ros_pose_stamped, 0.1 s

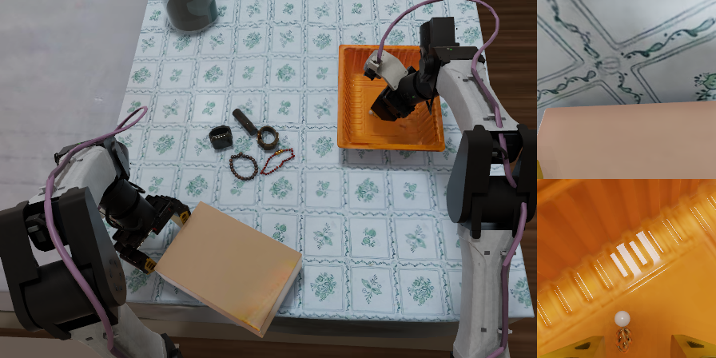R 568 -136 47, 32 45 -83, 84 -54 2, 30. L 236 270 54, -18 -33 -93, 88 -47 -1, 80. Camera -29 20 842, 46 8 -89, 6 -100 -6
right_pose: {position: {x: 0.5684, y: -0.1359, z: 0.0475}, orientation: {x: -0.839, y: -0.461, z: -0.259, w: 0.128}}
right_gripper: {position: 0.0301}
left_pose: {position: {x: 0.2358, y: 0.2701, z: 0.0536}, orientation: {x: 0.842, y: 0.505, z: -0.165, w: 0.096}}
left_gripper: {position: 0.0798}

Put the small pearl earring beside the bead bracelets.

right_pose: {position: {x: 0.5687, y: -0.1221, z: 0.0091}, orientation: {x: -0.842, y: -0.480, z: -0.214, w: 0.121}}
right_gripper: {position: 0.0299}
left_pose: {position: {x: 0.2672, y: 0.2680, z: 0.0515}, orientation: {x: 0.884, y: 0.429, z: -0.167, w: 0.080}}
